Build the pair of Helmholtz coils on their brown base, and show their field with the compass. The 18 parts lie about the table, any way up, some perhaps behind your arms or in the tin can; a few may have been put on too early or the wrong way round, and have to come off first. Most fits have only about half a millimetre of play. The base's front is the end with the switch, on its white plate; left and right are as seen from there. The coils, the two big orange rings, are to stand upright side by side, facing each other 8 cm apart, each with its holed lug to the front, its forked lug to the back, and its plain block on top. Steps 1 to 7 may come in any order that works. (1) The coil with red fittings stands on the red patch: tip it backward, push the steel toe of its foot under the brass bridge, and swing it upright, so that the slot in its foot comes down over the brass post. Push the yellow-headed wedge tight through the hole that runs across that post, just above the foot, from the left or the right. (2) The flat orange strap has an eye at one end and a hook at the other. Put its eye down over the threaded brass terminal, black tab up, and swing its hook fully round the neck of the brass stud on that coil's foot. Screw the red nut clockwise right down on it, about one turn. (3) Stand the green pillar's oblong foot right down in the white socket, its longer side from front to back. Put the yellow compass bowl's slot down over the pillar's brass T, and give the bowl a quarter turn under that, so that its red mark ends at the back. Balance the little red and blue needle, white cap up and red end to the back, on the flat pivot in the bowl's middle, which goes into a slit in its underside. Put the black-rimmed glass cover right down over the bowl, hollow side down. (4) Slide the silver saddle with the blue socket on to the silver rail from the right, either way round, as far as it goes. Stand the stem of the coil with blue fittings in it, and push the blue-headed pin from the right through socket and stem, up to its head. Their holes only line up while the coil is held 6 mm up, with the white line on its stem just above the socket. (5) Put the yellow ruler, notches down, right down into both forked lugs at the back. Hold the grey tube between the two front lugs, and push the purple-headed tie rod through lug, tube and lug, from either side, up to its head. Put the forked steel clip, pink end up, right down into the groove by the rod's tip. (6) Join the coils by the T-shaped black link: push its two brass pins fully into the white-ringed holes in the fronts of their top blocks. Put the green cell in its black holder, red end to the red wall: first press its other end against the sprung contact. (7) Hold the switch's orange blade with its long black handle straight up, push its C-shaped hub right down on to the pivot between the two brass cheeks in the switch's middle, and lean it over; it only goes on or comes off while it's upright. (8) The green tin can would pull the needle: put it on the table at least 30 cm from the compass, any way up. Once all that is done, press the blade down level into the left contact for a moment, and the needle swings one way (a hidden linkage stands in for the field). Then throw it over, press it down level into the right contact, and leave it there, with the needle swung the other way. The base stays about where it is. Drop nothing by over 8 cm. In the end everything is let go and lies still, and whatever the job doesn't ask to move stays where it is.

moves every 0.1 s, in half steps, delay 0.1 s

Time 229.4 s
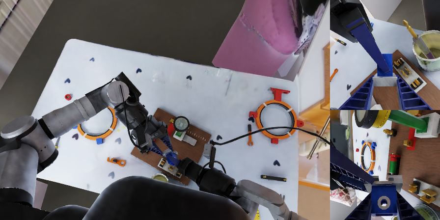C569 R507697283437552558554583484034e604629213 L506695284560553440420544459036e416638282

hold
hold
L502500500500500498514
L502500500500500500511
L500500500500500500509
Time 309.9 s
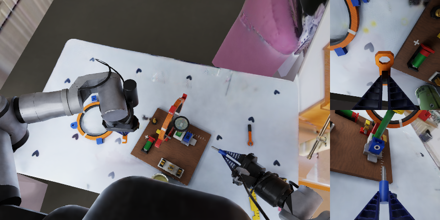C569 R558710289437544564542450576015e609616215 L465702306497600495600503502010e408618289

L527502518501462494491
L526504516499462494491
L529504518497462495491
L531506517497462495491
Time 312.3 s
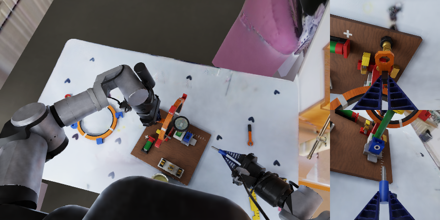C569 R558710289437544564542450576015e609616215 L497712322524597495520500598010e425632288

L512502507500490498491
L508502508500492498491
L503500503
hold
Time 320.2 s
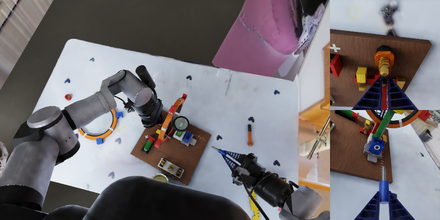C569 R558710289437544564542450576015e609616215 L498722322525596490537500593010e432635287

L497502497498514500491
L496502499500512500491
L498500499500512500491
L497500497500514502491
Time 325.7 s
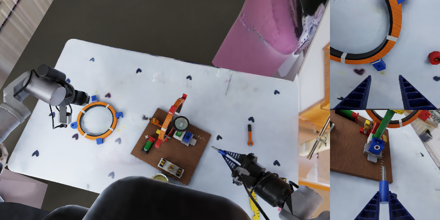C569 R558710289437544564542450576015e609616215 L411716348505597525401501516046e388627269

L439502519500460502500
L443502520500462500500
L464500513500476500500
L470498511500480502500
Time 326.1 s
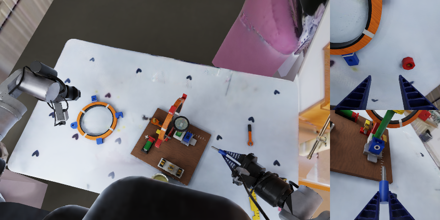C569 R558710289437544564542450576015e609616215 L401716351498597525400500492046e389627270

L467500510500478502500
L465500510500478500500
L475500508500484500500
L481500509500488500500
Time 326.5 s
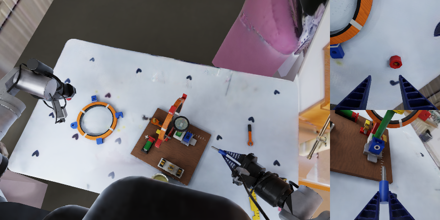C569 R558710289437544564542450576015e609616215 L395716353495597525402500478046e390627271

L483500506500488500500
L483498506500490500500
L487498505500492502500
L489500505500492500500
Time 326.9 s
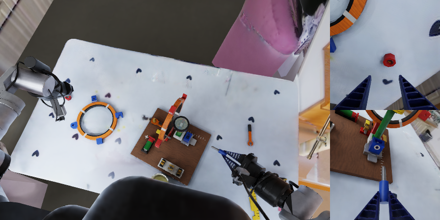C569 R558710289437544564542450576015e609616215 L392716354493597525404500472046e391627272

L488502503500492500500
L486500503500492500500
L493498504
L497498503
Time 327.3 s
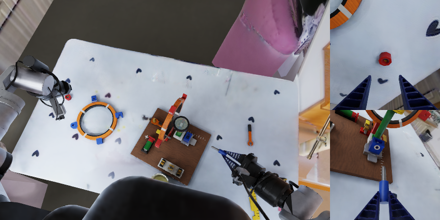C569 R558710289437544564542450576015e609616215 L390716354492597524405500467046e392628272

hold
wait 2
L501510504500486500500
L501522506500476500500
L501534506500484500500
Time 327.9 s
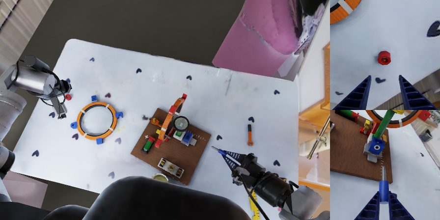C569 R558710289437544564542450576015e609616215 L390718355490597524409501459046e394629274

L497536505500492502500
L495532503
L497526503
L497514503
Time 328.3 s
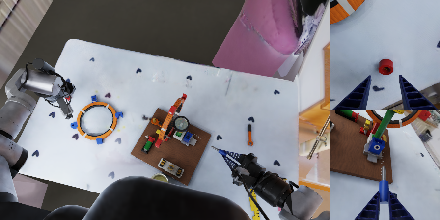C569 R558710289437544564542450576015e609616215 L390725356489597523410500456046e399632276

L498512500
L497514503
L496516501
L499512502
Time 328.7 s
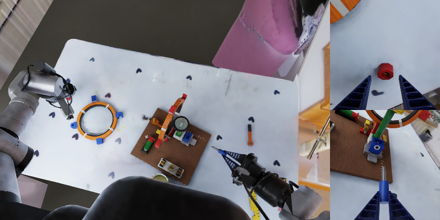C569 R558710289437544564542450576015e609616215 L390728356488597523410500456046e402633277

L499510502
L499512502
L498510500
L500506500498498500460
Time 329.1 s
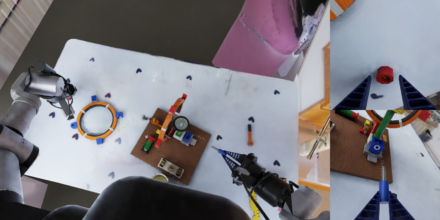C569 R558710289437544564542450576015e609616215 L389730357488597523410500456046e404633278

L500502500500500500460
L502500500500500500468
L500500498500500500475
L500500500500500500475
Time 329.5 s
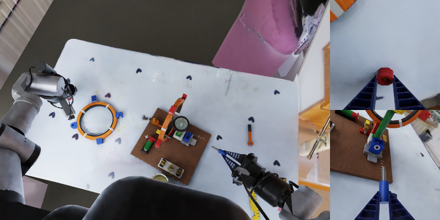C569 R558710289437544564542450576015e609616215 L390730357488597523411500455025e403633278

L500500500500500500475
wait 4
L506468499500504500490
L516436496500506500490
L541446492500518500490
L567474486500528500490
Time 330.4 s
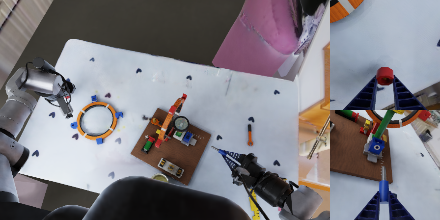C569 R558710289437544564542450576015e609616215 L393721356490597523409500460025e398631276

L564490483500526500490
L561490481500526500490
L565492480500528500490
L562494483500526500490
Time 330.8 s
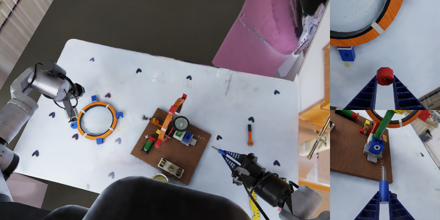C569 R558710289437544564542450576015e609616215 L407719352495597525403500477025e394630272

L561494481500526500490
L565492480500528502490
L561492481500526502490
L562492483500526500490
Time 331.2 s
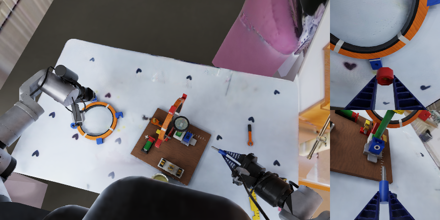C569 R558710289437544564542450576015e609616215 L419718349499597526400500495025e393631271

L565492480500528500490
L562494483500526500490
L564494483500526500490
L568492482500528500490
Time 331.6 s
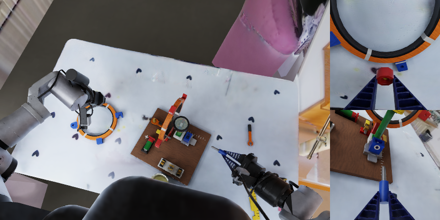C569 R558710289437544564542450576015e609616215 L431717345503597525401500513025e394631272

L564492483502526500490
L564492483502526500490
L568492482500528500490
L564492485500526500490
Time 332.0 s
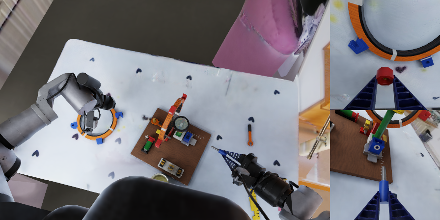C569 R558710289437544564542450576015e609616215 L445715342508597524405500532025e396632273

L564492483500524500490
L569492479500528500490
L564492483500526500490
L561494479500526500490
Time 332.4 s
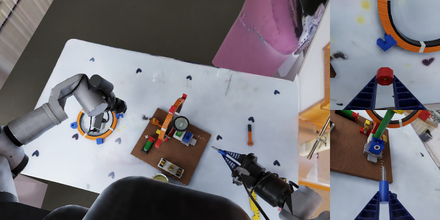C569 R558710289437544564542450576015e609616215 L457714338512597522412500548025e400633276

L566496476500528500490
L561496479500524500490
L558496478500526500490
L564498475500530500490
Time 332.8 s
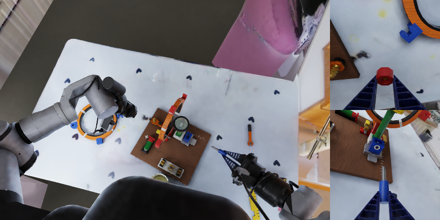C569 R558710289437544564542450576015e609616215 L469713334516597520422500563025e405634278

L556500476500524498490
L552500477500522498490
L548502478500522500490
L546500479500520500490
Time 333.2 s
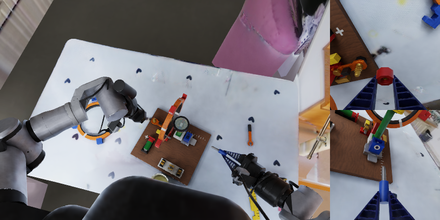C569 R558710289437544564542450576015e609616215 L481713329520597517435501576025e409635280

L532502486500516500490
L526502488500514500490
L522502489500510500490
L520500491500508500490
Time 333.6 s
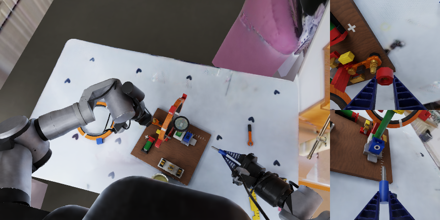C569 R558710289437544564542450576015e609616215 L487713327522597515442501582025e413636282

L515500492500508500490
L513500493500506500490
L511502493500506500490
L511502495500506502490
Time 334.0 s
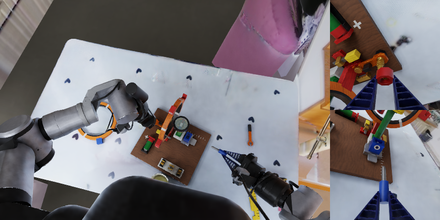C569 R558710289437544564542450576015e609616215 L489713325522596514446501584025e415636282

L511502495500506502490
L511500495e507508496
L503500497
hold
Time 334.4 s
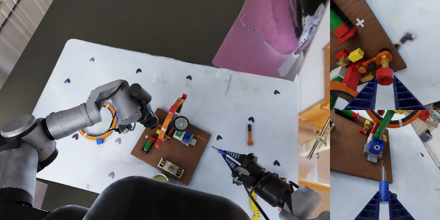C569 R558710289437544564542450576015e609616215 L491713324522597513448500585025e416637282

hold
hold
L500504502
L500510502
L500510500501500498490
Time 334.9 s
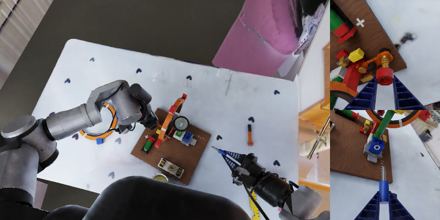C569 R558710289437544564542450576015e609616215 L491714325522597513448500585025e416638282

L498510499
L498510499
L500508500
L500510498
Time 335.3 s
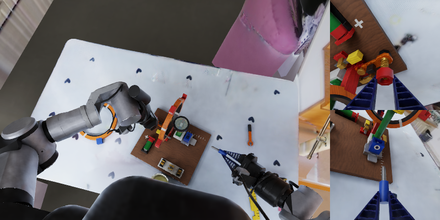C569 R558710289437544564542450576015e609616215 L491715325523596514448500585025e416638281

L500510500
L498510500
L498510500
L500510498
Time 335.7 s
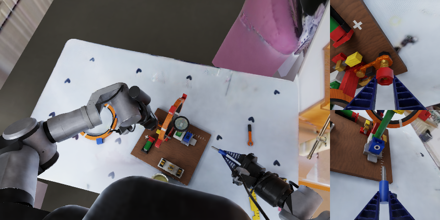C569 R558710289437544564542450576015e609616215 L491717325523596514448500585025e416639281

L500510498
L500510498
L500510498
L500510500
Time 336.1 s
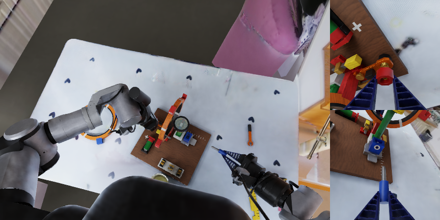C569 R558710289437544564542450576015e609616215 L491718325523596514448500585025e417639280

L500512500
L498512499
L498512499
L500500500
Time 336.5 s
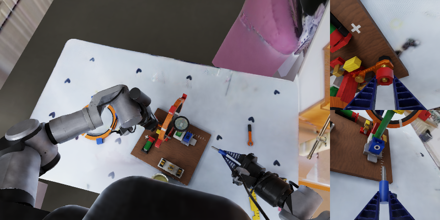C569 R558710289437544564542450576015e609616215 L491719325523596514448500586025e417640280

hold
L500500498
hold
L500500500500500500514
L498500500500500500509
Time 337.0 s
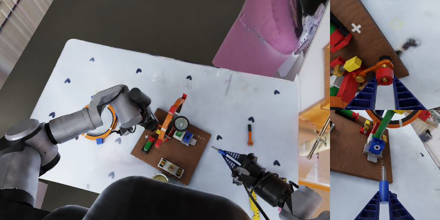C569 R558710289437544564542450576015e609616215 L491719325523596514448500585026e417640280

L498500500500500500507
hold
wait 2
L501500498496500507500
L500502498489500515500
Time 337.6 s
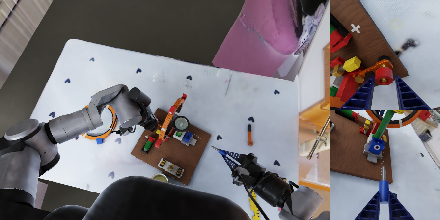C569 R558710289437544564542450576015e609616215 L491720324521597513448500585034e419639281

L502500501488500519500
L499502504489500521500
L500500502490500519500
L499500502490500517500
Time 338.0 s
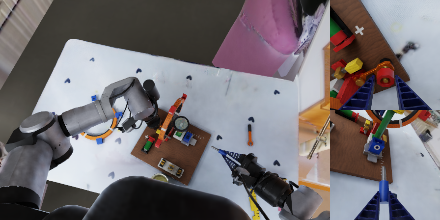C569 R558710289437544564542450576015e609616215 L491720324508600504448500585034e428637285

L499502502491500514500
L499502502495500512500
L498500500497500507466
L500500500499500502466
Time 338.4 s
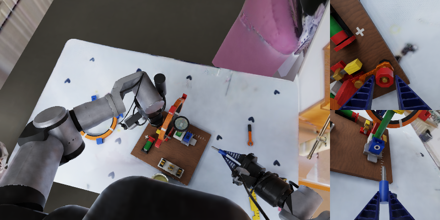C569 R558710289437544564542450576015e609616215 L491720325500600500448500586026e435635287

L500500500500500500475
L500500500500500500475
L500500500500500500475
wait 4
L500500500500542500490
L500504500500586500490
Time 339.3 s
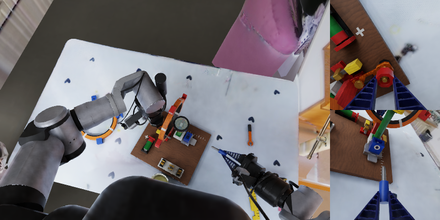C569 R558710289437544564542450576015e609616215 L491720324500600500460500592026e436635288

L500506500500598500490
L500506500500596500490
L498504500500598500490
L500502500500598500490
